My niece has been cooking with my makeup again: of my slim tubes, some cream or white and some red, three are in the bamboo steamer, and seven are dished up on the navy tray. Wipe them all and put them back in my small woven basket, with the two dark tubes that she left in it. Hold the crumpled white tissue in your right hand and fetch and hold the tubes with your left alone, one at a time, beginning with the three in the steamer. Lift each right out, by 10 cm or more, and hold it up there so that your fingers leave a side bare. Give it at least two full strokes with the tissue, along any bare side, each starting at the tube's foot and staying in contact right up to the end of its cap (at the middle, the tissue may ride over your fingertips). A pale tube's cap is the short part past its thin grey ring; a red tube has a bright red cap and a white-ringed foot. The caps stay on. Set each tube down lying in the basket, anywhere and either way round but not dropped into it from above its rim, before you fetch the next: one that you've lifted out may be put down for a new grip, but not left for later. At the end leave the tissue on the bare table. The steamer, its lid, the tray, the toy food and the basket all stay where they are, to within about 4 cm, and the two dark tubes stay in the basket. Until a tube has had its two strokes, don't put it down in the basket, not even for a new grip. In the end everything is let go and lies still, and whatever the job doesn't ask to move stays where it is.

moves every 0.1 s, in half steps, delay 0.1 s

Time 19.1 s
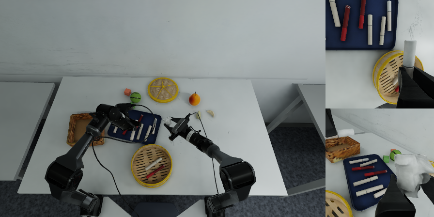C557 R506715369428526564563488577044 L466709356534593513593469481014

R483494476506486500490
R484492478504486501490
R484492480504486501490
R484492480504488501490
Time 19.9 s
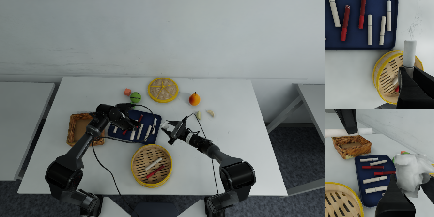C557 R503716364422525557555486582044 L466709356534593513593469481014

R494492496
R494492496
R495492498
R495494498
R497496499
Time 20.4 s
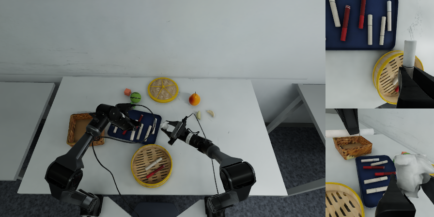C557 R503715364421525556554486583044 L466709356534593513593469481014

R498496501
hold
hold
R487504494500500500505
R476508487
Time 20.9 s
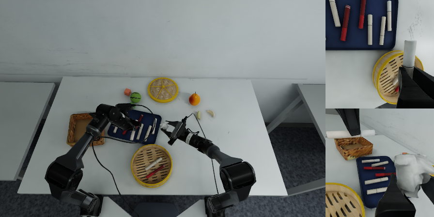C557 R502715363420524555554486583044 L466709356534593513593469481014

R460518476
R451530471496504499500
R446538468494506500500
R446544468493508498500
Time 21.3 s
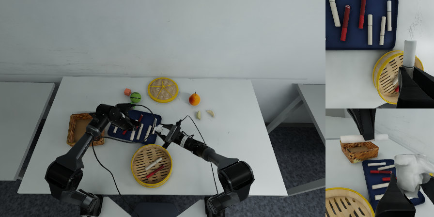C557 R492716357419522554552486584044 L466709356534593513593469481014

R448546468493508498500
R448546468493506498500
R446546468493506498500
R446544468495506498500
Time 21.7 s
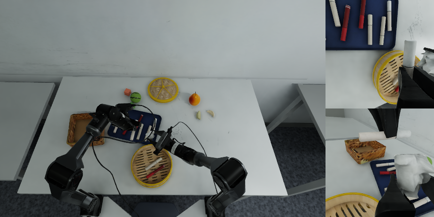C557 R482722351419523555553489584044 L466709356534593513593469481014

R447536470496506499500
R455530476497506499500
R462522484
R476512494
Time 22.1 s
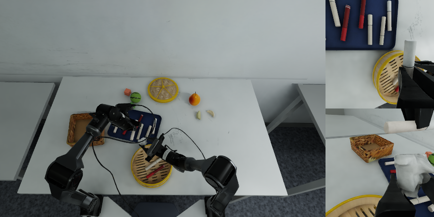C557 R474727345420525555554490583044 L466709356534593513593469481014

R478506499
R479502501498502501500
R479502501
R481504500
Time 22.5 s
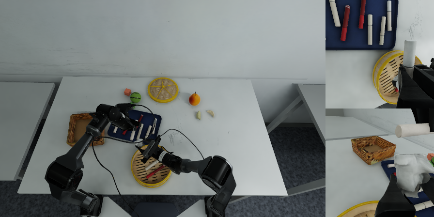C557 R470725344420523556555490583044 L466709356534593513593469481014

R484508502
R484510502
R485510501
R487510500
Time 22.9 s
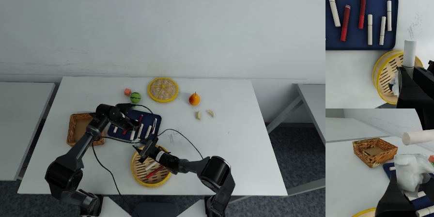C557 R467724344420523556555490583044 L466709356534593513593469481014

R492510501
R497512503
R499514504
R501514504
